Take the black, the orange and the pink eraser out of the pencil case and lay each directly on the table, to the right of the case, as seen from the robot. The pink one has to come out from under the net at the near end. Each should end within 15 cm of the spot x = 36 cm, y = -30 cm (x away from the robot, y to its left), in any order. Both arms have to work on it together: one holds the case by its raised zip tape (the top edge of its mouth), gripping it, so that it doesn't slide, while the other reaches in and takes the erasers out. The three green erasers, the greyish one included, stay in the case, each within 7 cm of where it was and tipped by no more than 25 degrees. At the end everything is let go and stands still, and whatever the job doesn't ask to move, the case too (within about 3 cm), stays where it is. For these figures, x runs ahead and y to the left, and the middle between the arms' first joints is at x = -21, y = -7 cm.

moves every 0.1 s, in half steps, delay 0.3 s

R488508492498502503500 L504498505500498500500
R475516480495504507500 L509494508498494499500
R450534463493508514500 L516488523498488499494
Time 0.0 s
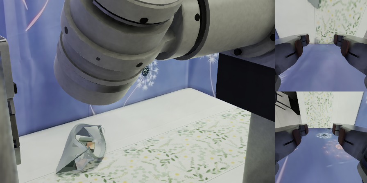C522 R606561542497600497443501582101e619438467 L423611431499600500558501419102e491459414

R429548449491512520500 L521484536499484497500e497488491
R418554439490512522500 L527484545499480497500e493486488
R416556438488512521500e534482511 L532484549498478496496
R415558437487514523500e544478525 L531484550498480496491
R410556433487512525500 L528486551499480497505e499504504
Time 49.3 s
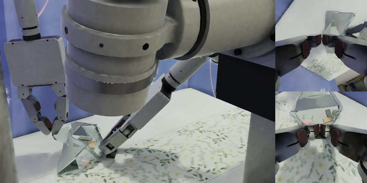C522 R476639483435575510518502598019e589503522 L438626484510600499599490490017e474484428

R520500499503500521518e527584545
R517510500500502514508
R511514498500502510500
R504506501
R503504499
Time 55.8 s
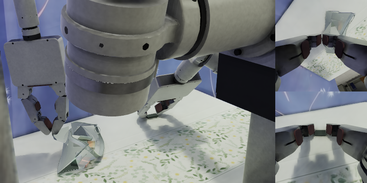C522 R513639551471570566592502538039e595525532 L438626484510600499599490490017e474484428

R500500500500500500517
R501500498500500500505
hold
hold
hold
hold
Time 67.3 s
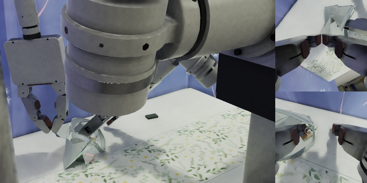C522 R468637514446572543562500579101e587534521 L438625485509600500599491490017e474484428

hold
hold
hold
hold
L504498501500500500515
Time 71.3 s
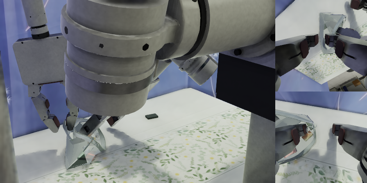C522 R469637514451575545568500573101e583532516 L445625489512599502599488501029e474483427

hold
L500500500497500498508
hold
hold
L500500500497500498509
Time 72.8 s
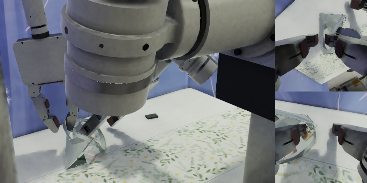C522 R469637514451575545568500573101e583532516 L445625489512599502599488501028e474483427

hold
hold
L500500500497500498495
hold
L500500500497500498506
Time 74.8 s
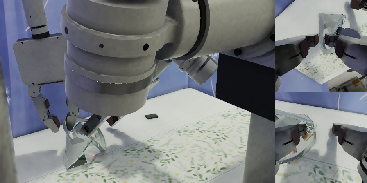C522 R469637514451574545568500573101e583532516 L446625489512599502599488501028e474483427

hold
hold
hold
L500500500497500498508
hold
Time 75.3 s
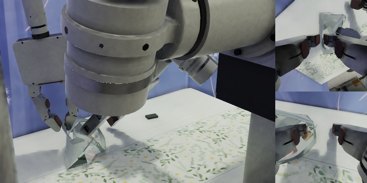C522 R469637514451574545568500573101e583532516 L446625489512599502599488501021e474483427

hold
hold
L500500500497500498507
hold
hold
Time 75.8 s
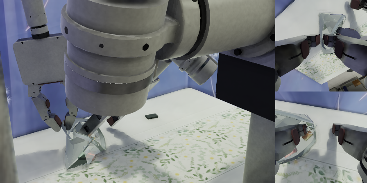C522 R469637514451574545568500573101e583532516 L446625489512599502599488501026e474483427

L500500500497500498506
hold
hold
hold
L500500500497500498509
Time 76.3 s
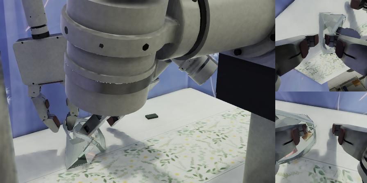C522 R469637514451574545568500573101e583532516 L446625489512599502599488501028e474483427

hold
hold
L499500502497500498505
L500500500497500498507
hold
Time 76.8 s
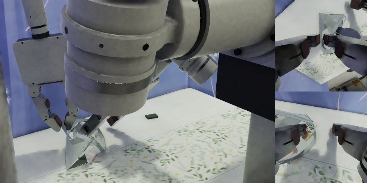C522 R469637514451574545568500573101e583532516 L446625489512599502599488501022e474483427

hold
L500500500497500498505
L500500500497500498505
hold
hold
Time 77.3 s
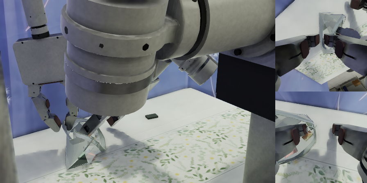C522 R469637514451574545568500573101e583532516 L446625489512599502599488501028e474483427

hold
hold
hold
hold
L500500500497500498505
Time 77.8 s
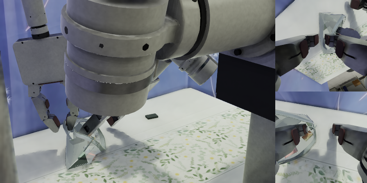C522 R469637514451574545568500573101e583532516 L446625489512599502599488501027e474483427

hold
hold
hold
L500500500497500498506
hold
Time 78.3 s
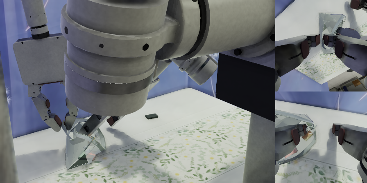C522 R469637514451574545568500573101e583532516 L446625489512599502599487501021e474483427

hold
hold
L500500500497500498505
hold
hold
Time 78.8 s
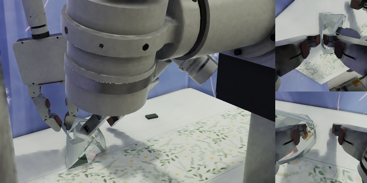C522 R469637514451574545568500573101e583532516 L446625489512599502599487501024e474483427

hold
L500500500497500498505
hold
hold
hold
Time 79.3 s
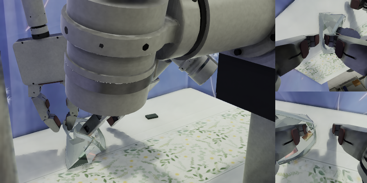C522 R469637514451574545568500573101e583532516 L446625489512599502599487501027e474483427

L500500500497500498505
hold
hold
hold
hold
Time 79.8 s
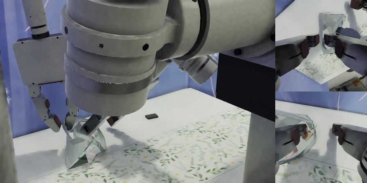C522 R469637514451574545568500573101e583532516 L446625489512599502599487501023e474483427

hold
hold
L500500500497500498505
hold
hold
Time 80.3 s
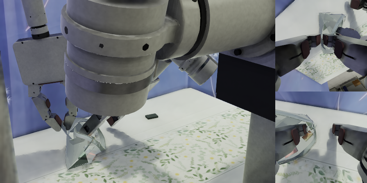C522 R469637514451574545568500573101e583532516 L446625489512599502599487501022e474483427

hold
L500500500497500498506
hold
hold
hold
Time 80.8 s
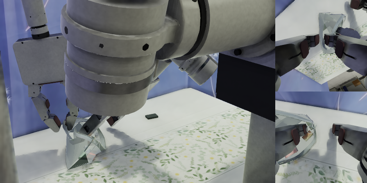C522 R469637514451574545568500573101e583532516 L446625489513599502599487501026e474483427

L500500500497500498505
hold
hold
hold
L500500500497500498506
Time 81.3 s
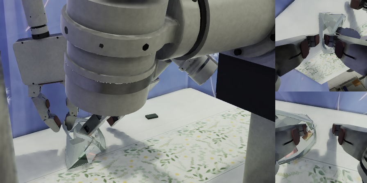C522 R469637514451574545568500573101e583532516 L446625489512599502599487501024e474483427

hold
hold
hold
hold
hold
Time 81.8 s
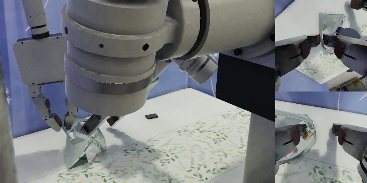C522 R469637514451574545568500573101e583532516 L446625489512599502599487501021e474483427

hold
hold
hold
hold
hold
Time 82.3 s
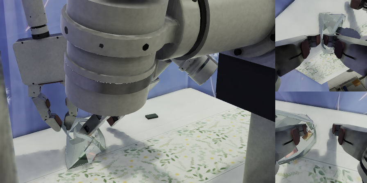C522 R469637514451574545568500573101e583532516 L446625489512599502599487501024e474483427

hold
hold
hold
hold
hold
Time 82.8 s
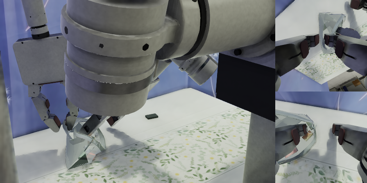C522 R469637514451574545568500573101e583532516 L446625489512599502599487501027e474483427

hold
hold
hold
hold
hold
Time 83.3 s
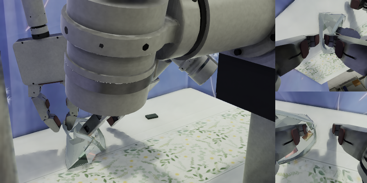C522 R469637514451574545568500573101e583532516 L446625489512599502599487501024e474483427

hold
hold
hold
hold
hold
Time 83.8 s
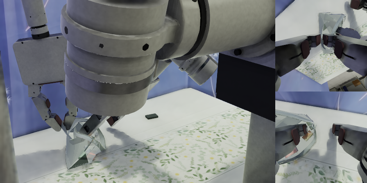C522 R469637514451574545568500573101e583532516 L446625489512599502599487501022e474483427

hold
hold
hold
hold
hold
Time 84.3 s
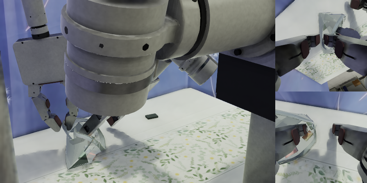C522 R469637514451574545568500573101e583532516 L446625489513599502599487501025e474483427

hold
hold
hold
hold
hold
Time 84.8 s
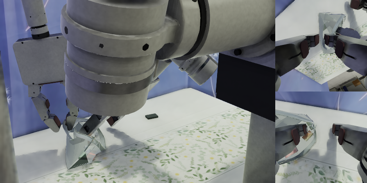C522 R469637514451574545568500573101e583532516 L446625489513599502599487501027e474483427

hold
hold
hold
hold
hold
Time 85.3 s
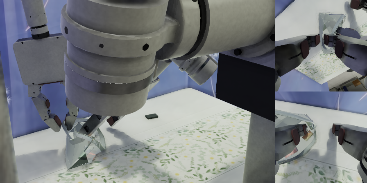C522 R469637514451574545568500573101e583532516 L446625489513599502599487501022e474483427

hold
hold
hold
L500500500497500498495
L500500500497500498494
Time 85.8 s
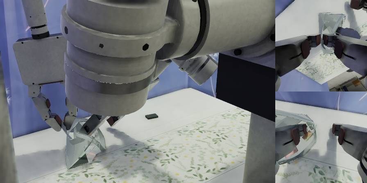C522 R469637514451574545568500573101e583532516 L446625489513599502599487501024e474483427

hold
hold
hold
hold
hold
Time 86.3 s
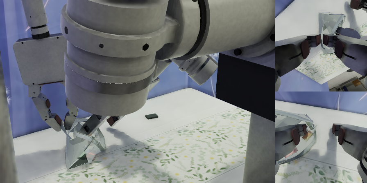C522 R469637514451574545568500573101e583532516 L446625489513599502599487501019e474483427

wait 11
R495498497 L500502500500500500500
R491494496502498501500
R490492493 L500504500500502500500
R493494493502496501500 L498504499500504500500e511506505
R492496487 L498504496500508500500e511506505
R493498485502496501500e494488491 L493502495499512502500
R496500485e496488495 L498500496498514499500
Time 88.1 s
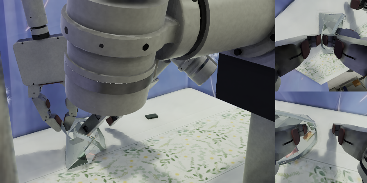C522 R468636513451574546567499574101e583532515 L446625489513599502599487501019e474483427

R499498487503496502500 L499500497498514499500
R500500483 L498502496498514499500
R502502482501496503500 L498502496498516499500
R501502484 L498500496498516499500e503502502
R501504484500496500500 L498500496498516499500e506502502
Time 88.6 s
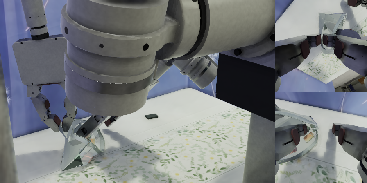C522 R467636510448573545565499576101e582531514 L445625488512599501599488490018e474482427

R499504487 L495502497497514501500
R500504493502498501500 L497502498496512499500
R499504494501496503500 L498502499497508498500
R501506496 L500502500497506498500
R502504501e505514503
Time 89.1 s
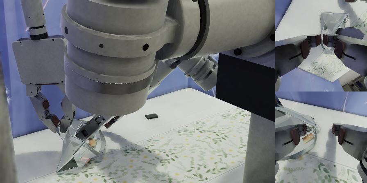C522 R467636507446571545563499578101e582531514 L444625487511599500597489478018e473482427

Re503512502
hold
hold
hold
L500500500501500503500
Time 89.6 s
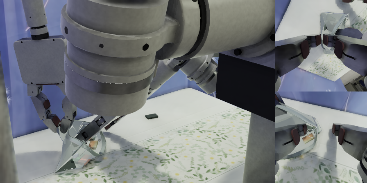C522 R467637506445571544561499579101e583533514 L444625487511599500596489474018e474482427

L503500499500500507500
L503500499497502508500
L504502501497502508500e545516516
L502504501494500508500e546524517
L497502501493500510500
L501504503
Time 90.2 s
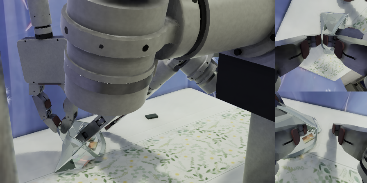C522 R467637506445571544561499579101e583533514 L445625487507600499596493474018e477481428

hold
hold
hold
hold
hold
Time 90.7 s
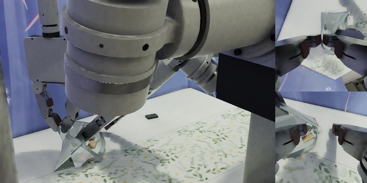C522 R466637506444571544561499579101e583533514 L445625487502600496596497473018e483484430

L501500498
L502498497503500499500
L502498497
L502496494504500498500
Le517500500
Le518508505
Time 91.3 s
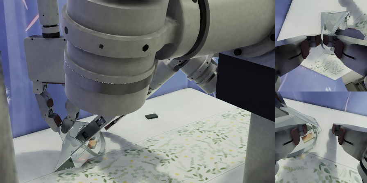C522 R466637506444571544561499579101e583533514 L445625487502600497596497474019e484483429

L494500501
hold
hold
hold
hold
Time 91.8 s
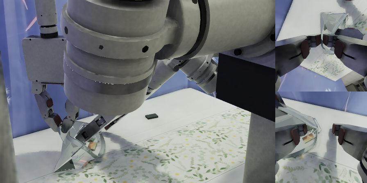C522 R466637506444571544561499579101e583533515 L445625487503600499596497474019e486482429

R502500501502498501500
R505500503
R509502508502500501500
R509500511
R510502514502502501500
R510500514502504501500e507514507
R510500514500506500500e503514499
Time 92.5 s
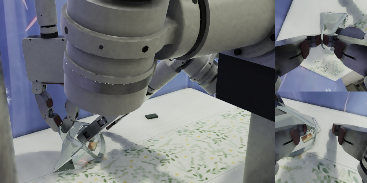C522 R468637506444570544561499579101e584533516 L445625487503600499596497474019e486482429

R509502511498510499500
R510500507497512498500
R512500501495512497500
R512498496496512495500
R513500492496514495500
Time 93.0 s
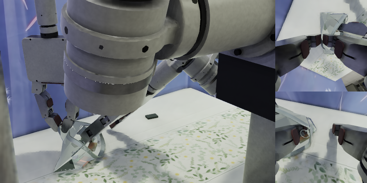C522 R471637509447571547565499576101e584535516 L445625487503600499596497474019e486482429

R508498491498510496500
R506498495498508499500
hold
Re497490498
Re497488501
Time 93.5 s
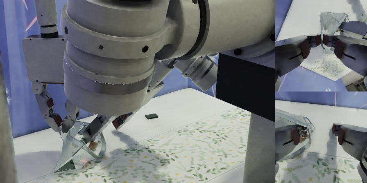C522 R473637509455574550574500567101e581535511 L445625487504600499596496473018e486482429

hold
hold
hold
R499500497
R499500494
